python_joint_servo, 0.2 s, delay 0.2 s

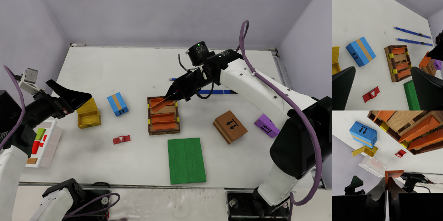R joints 29 110 94 -49 -25 83, 337 4 168, 11 56 -82, -71 -53 -45, 3. L joints 24 56 37 -10 49 -21, 299 296 213, 85 -44 -30, -15 -74 66, 92. Camera 9 3 706, 45 1 -89, 2 -100 -1
right.servo_j([0.510, 1.927, 1.640, -0.853, -0.431, 1.448])
right.gripper.move(0.003)
left.servo_j([0.416, 0.978, 0.650, -0.174, 0.847, -0.373])
left.gripper.move(0.092)

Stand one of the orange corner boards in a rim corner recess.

right.servo_j([0.559, 1.793, 1.437, -0.515, -0.539, 0.807])
right.gripper.move(0.000)
left.servo_j([0.416, 0.978, 0.649, -0.174, 0.847, -0.373])
